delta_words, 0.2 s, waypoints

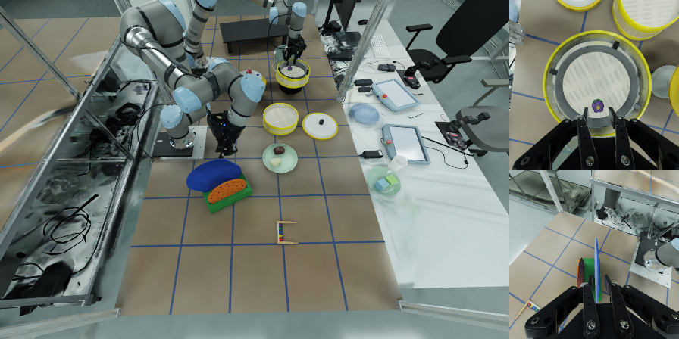R -145 672 457, -45 86 -21, -45 -2 89, 30. L 232 822 1272, 0 100 0, -96 0 -28, 45. Camera 998, -1 87 49, 100 1 0

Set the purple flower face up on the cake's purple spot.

R right 0 close 1 L right 1 down 7 away 1 tipaway 0 close 1
